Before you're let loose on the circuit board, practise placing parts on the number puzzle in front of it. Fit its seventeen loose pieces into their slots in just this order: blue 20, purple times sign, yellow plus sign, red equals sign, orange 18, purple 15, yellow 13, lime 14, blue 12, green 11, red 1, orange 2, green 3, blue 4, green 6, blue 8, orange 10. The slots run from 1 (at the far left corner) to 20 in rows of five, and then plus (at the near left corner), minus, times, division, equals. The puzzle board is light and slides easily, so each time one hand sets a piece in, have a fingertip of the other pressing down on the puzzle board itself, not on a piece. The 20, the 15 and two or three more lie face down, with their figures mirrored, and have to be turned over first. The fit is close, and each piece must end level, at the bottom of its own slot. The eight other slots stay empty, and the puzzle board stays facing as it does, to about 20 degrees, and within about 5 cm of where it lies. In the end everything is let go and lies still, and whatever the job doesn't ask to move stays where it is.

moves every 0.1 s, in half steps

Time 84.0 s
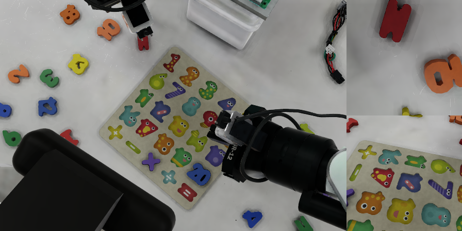C580 R518686273426558534542499591000e577619197 L474691339499600499414499448048e421602316

L452494563502454499500e474496500
L482498523502482499500e490500499
L498500504
hold
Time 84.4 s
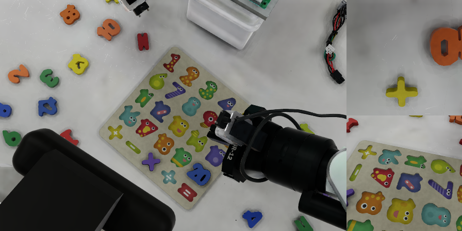C580 R518686273426558534542499591000e577619197 L470690344500600500422500437048e419601316

hold
hold
R492518510e490514511
R470556531e464544537
R445584544e441564556
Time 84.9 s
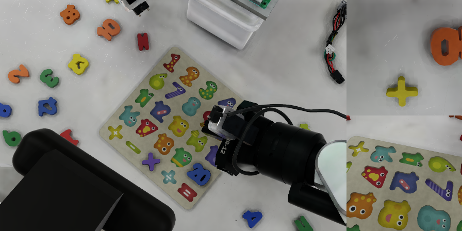C580 R514693277426558535542499591000e574623200 L470690344500600500422500437048e419601316

R446570534e447550547
R474530514e474522523
R498508504
hold
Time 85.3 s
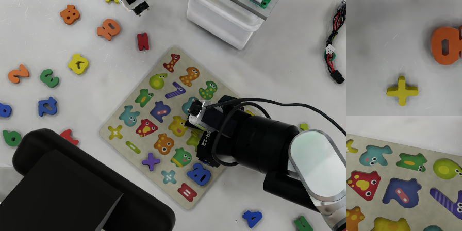C580 R509699280426558534542500591000e568629206 L470690344500600500422500437048e419602316

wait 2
L502516503e507514496
L503556505e519542486
L499590498e529566475
L494582490498498501500e523558476
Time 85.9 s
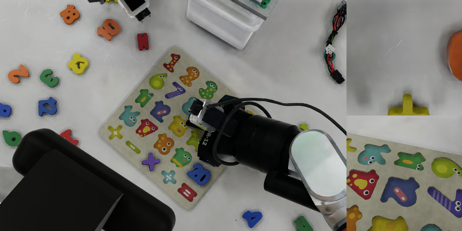C580 R509699280426558535542499591000e568629206 L470702345500600501422500437048e422609313

L496540490e510528486
L501508497
hold
hold
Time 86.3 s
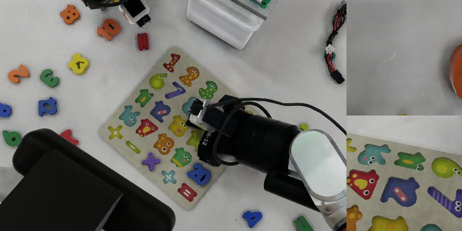C580 R509699280426558534542499591000e568629206 L470705345500600500423500436048e423612312

hold
R499502498 L500500500498500501474
R500506500 L500500500498500501474
R500504500 L503500498499500498485
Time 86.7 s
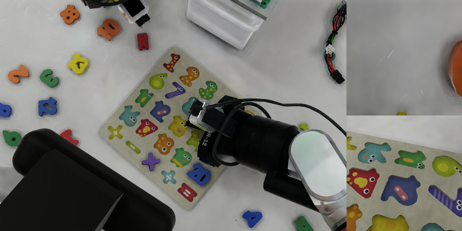C580 R509700280426558534542499591000e568629206 L470705345499600500423500437032e423612312

R498504501 L501500497499500498490
R498504501 L501500497500500500490
L499500498500498500490
R500504500
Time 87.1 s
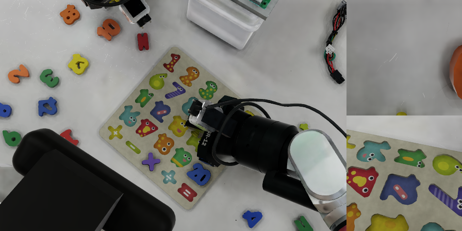C580 R509701280426558534542499591000e567629206 L470705345500600500423500436032e423612312

R500504500
R499504498
R500504500
R500504500
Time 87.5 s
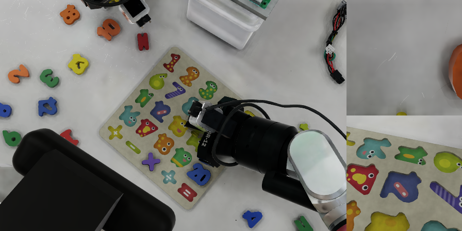C580 R509702280426558534542499591000e566630206 L470705345500600500423500436032e423612312

R500502500
R500502500
R502504499
R502506499
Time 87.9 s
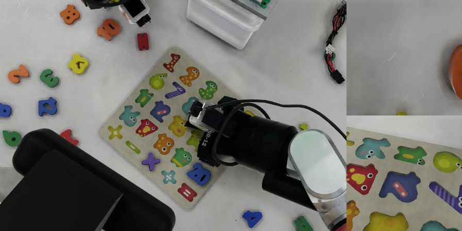C580 R509702280426557534542499591000e566630206 L470705345500600500423500436032e423612312

R503506498
R502506496
R502506496
R502506496
R502506496
R502506496
R502506496
R502506496
R502506496
R502506496 L500488500
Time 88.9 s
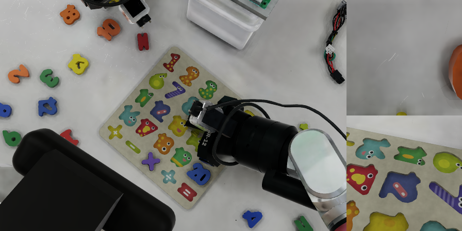C580 R509702280426557535541499591000e566630206 L470704345500600500423500436032e422611312

R502506496 L500476500
R502506496 L501446476500514500490
R502506496 L506420449500526500490
R502506496 L504410439501532502490
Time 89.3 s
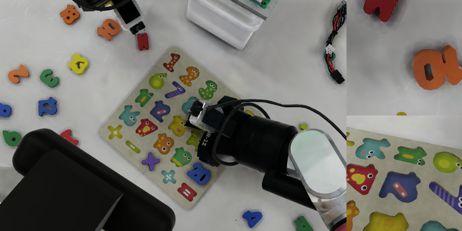C580 R509702280426557535541499591000e566630206 L470693337499600499416499446032e416606314

R502506496 L505410440501532502490
R502506496 L504448469501518502490
R502506496 L503482493e499482506
R502506496 Le502490503
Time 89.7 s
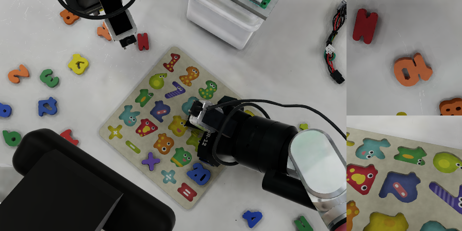C580 R509702280426557535541499591000e566630206 L470684331498600500411498455032e413600316

R502506496
R502506496
R502506496
R502506496
R502506496
R502506496 L503500498500504500490e500500500
R502506496 L505504492500512500490e504502500
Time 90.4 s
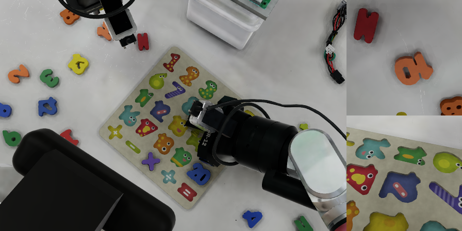C580 R509702280426557535541499591000e566630206 L471684331498600500410498457032e413600316

R502506496 L507510481500524500490e507504500
R502506496 L511514472499536503490e513506501
R502506496 L515516467500546504490e520508502
R502506496 L518518461500554504490e522508501
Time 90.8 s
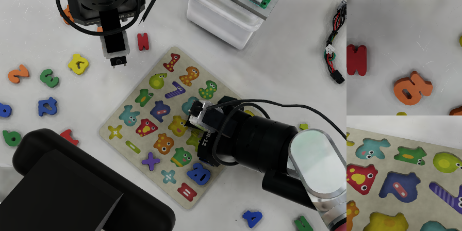C580 R509702280426557535541499591000e566630206 L473687324496600499401496483032e416601316

R502506496 L516520454500562504490e523510500
R502506496 L516522447500570504490e526510500
R502506496 L516522443498574504490e531510500
R502506496 L517522440498580504490e532510499
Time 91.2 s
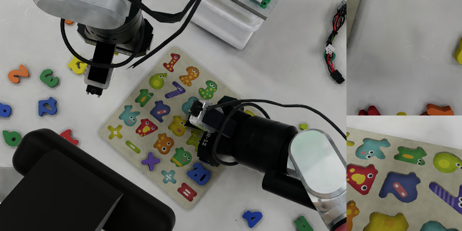C580 R509702280426557535541499591000e566630206 L476691313493600500406494535032e421603316

R502506496 L514522439499584506490e534510498
R502506496 L511520434499586506490e536510497
R502506496 L507518436496588505490e536508497
R502506496 L505518436496588505490e536506497
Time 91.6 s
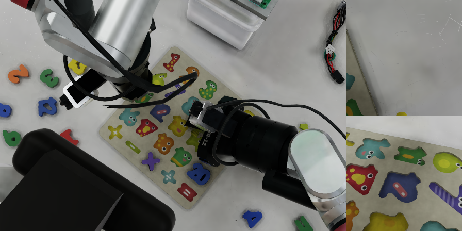C580 R509702280426557535542499591000e566630206 L478695299490599502446493584032e428604315

R502506496 L502516440498586504490e536506497
R502506496 L498514440496586505490e535506495
R502506496 L495512447496584505490e532504494
R502506496 L494512449496578505490e532504494
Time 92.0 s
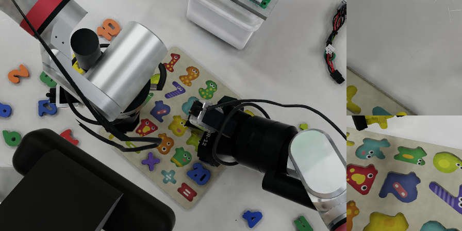C580 R509702280426557535542499591000e566630206 L476698287489599505505496600032e435606314

R502506496 L493510455498572504490e529504494
R502506496 L492508460498566504490e526502493
R502506496 L489506467498560504490e523500495
R502506496 L490504473498550504490e518500496
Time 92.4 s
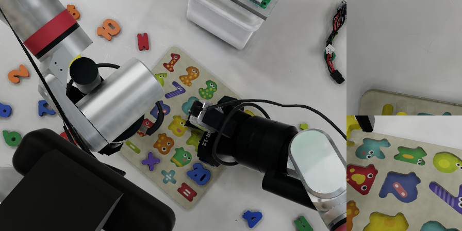C580 R509702280426557535542499591000e566630206 L474699279488599507549499587032e440606313

R502506496 L492504479498540501490e514500496
R502506496 L496502486498530501490e511500498
R502506496 L497502492500518500490e508500497
R502506496 L501500497502506499490e504500500
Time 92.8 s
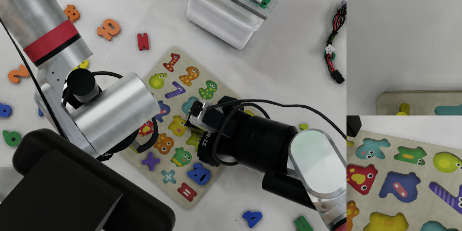C580 R509702280426557535542499591000e566630206 L473700276488599508563501578032e442606313

R502506496
R502506496 L504500502
R502506496 L504500502
R502506496 L504500502
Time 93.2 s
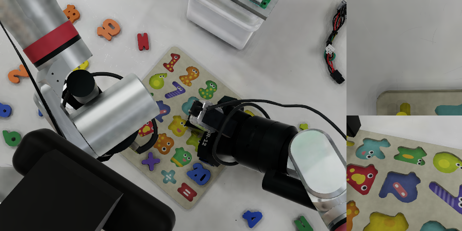C580 R509702280426557535542499591000e566630206 L473700276489599509563501577032e442606312

R502506496
R502506496
R502506496
R502506496
R502506496 L500504500
R502506496 L500506500
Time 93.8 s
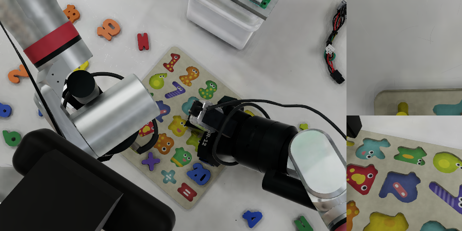C580 R509702280426557535542499591000e566630206 L473700276489599509564500577032e442606312

R502506496 L500508500
R502506496 L500508500
R502506496 L501508497
R502506496 L501508497
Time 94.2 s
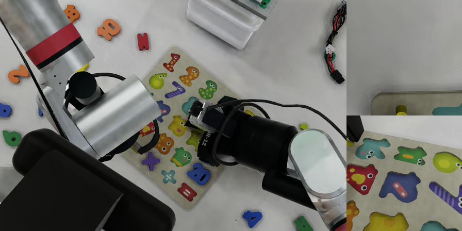C580 R509702280426557535542499591000e566630206 L473701276489599509564500577032e443607312

R502506496 L499508498
R502506496 L498508501
R502506496 L499506498
R502506496 L499506498
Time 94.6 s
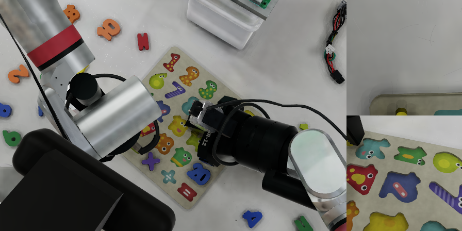C580 R509702280426557535542499591000e566630206 L473702276489599509564500577032e443608312

R502506496 L499508498
R502506496 L499506498
R502506496 L501504497
R502506496 L502502496e495510496
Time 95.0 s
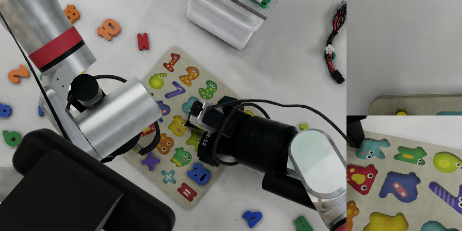C580 R509702280426557535542499591000e566630206 L474703276489599509564500577032e443608311

R502506496 L504502495e495510496
R502506496 L502502496496500498490
R502506496 L502500499495500496490
R502506496 L500500500494498494490
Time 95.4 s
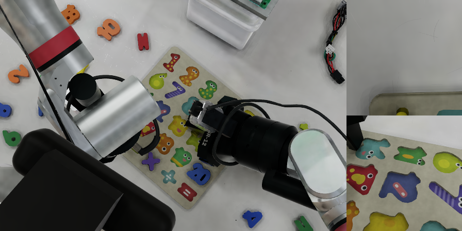C580 R509702280426557535542499591000e566630206 L474703275491599507564500577032e441609311

R502506496 L500500500496500493490
R502506496 L498502501496500493490
R502506496 L497502499494500494490
R502506496 L497502499494500494490
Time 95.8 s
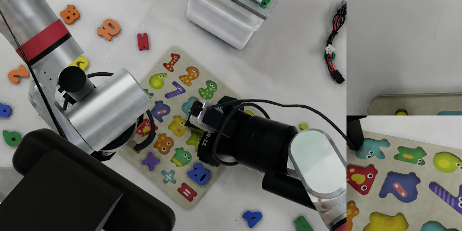C580 R509702280426557535542499591000e566630206 L474704275495600504564500577032e437608312

R502506496 L498500501494498494490e468508501
R502506496 L498500501494498494490e465510501
R502506496 L497502499494498494490
R502506496
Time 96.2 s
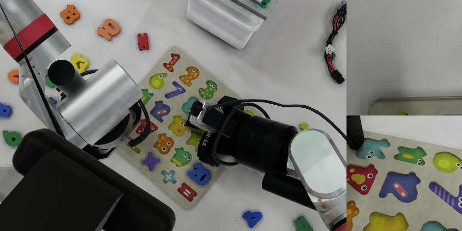C580 R509702280426557535542499591000e566630206 L474704275499600500564500577032e432609313

R502506496
R502506496 L500502500
R502506496
R502506496
R502506496 Le491508496
R502506496 Le491508496
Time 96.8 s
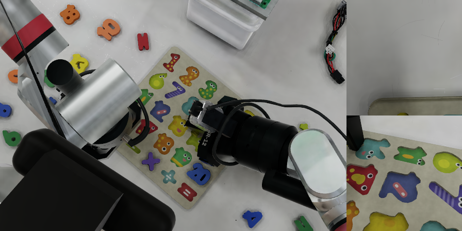C580 R509702280426557535542499591000e566630206 L474704275499600500564501577032e431610313

R502506496
R502506496
R502506496
R502506496
R502506496
R502506496 L500500500500500500514
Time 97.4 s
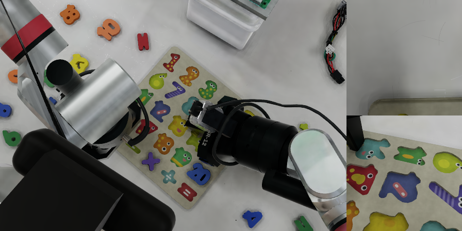C580 R509702280426557535542499591000e566630206 L474704275499600500564501577034e431610313

R502506496 L500500500500500500506
R502506496
R502506496
R502506496
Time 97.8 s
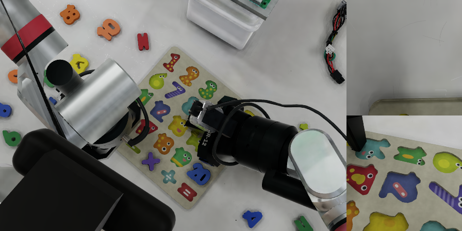C580 R509702280426557535542499591000e566630206 L474704275499600500564501577038e431610313

R502506496
R502506496
R502506496
R502506496
R502506496
R502506496
R502490499 L500488500
R500476500 L500476500
R525444503 L502446499500500500512
R554420506 L501422497498500501512
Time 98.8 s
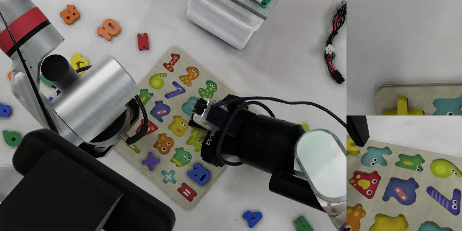C580 R513695280426558534542500591000e570627205 L473697275499600500564500577046e430607314

R543446508 L502446499499500498507
R510480505 L502482499
R494498499
hold
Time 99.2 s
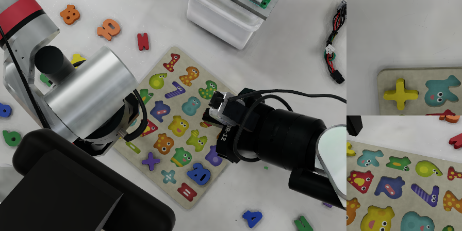C580 R516690281426558535542499591000e573623204 L474692276500600500564500577049e430604315

hold
L503502508501498502500e503500501
L511506536502492503500e501496502
L524510572503484505500e498492504
L534508604503476505500e495490503
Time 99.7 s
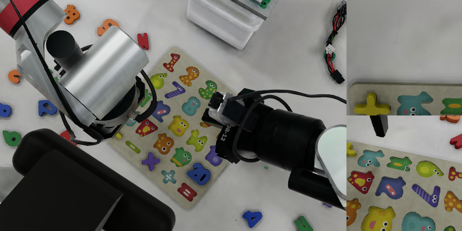C580 R516690281426558535542499591000e573623204 L477694286497600502558500581049e430603316

L537502623502472503500e493488504
L534494630500468500500e492486505
L529486626498466497500e492486505
L525480612499470494500e493488504
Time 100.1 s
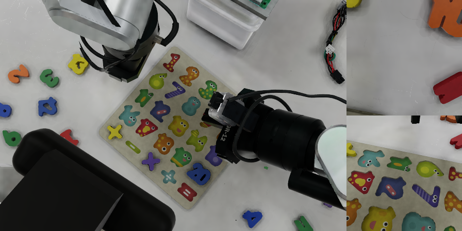C580 R516690281426558535542499591000e573623204 L483692311497600501540500592049e428600317

L519482587499476494500e495492503
L511488552497484495500e498494501
L506494520498494497500e498498501
L502498503
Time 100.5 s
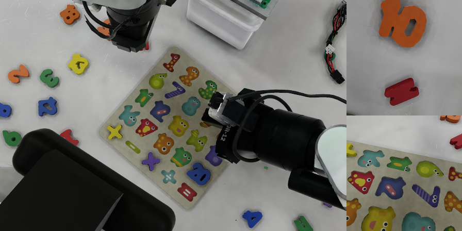C580 R516690281426558535542499591000e573623204 L485690321500600500532500595049e427599317

hold
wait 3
R508504502e499500503
R528514506499500498500e495504508
R551528510498500497500e491508515
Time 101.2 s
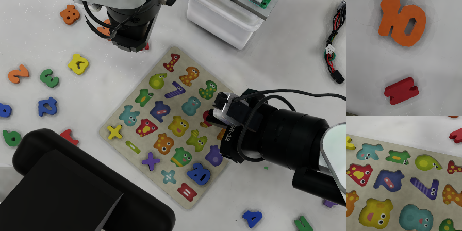C580 R520693281426558533541500591000e572623205 L485690321500600500532500595049e427599317

R568532514498500497500e487510520
R574530513e486510523
R572524509e486510523
R561518504499504503500e485508521
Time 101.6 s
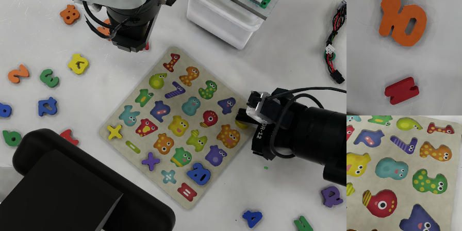C580 R533698283426559533540500591000e570625209 L485690321500600500532500595049e427599317

R546512502500504504500e487506517
R529506501e493504511
R513500501e498502504
R504498502
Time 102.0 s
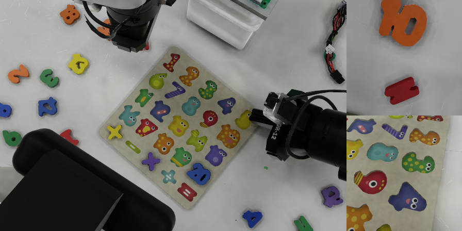C580 R538699283426558534542500591000e568626212 L485690321500600500532500595049e427600317

hold
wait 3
L504528502e506524491
L504584502e516568473
L497602495e516580466
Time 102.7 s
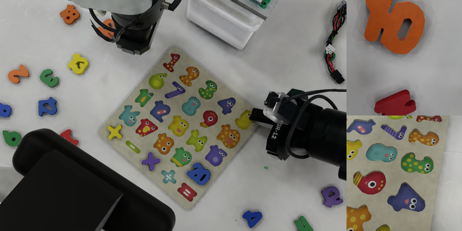C580 R538699283426558534542500591000e568626212 L486700321500600500532500595049e429606315

L491560489e508546479
L499516498
L503500505
L502500503
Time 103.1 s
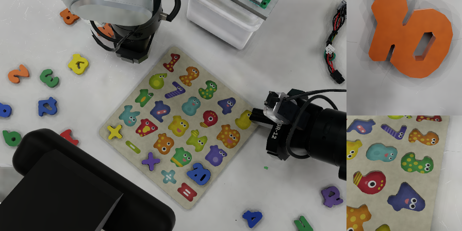C580 R538699283426558534542500591000e568626212 L485705320500600499531501595049e429611312

L502500503
L502500503
hold
hold
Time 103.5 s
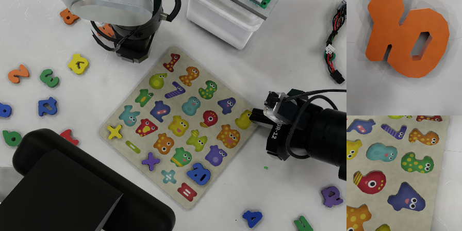C580 R538699283426558534542500591000e568626212 L485705320500600500531500595049e429611312

hold
R500504500 L501500502500500500474
R500506500 L500500500500500500474
L500498500500500500485
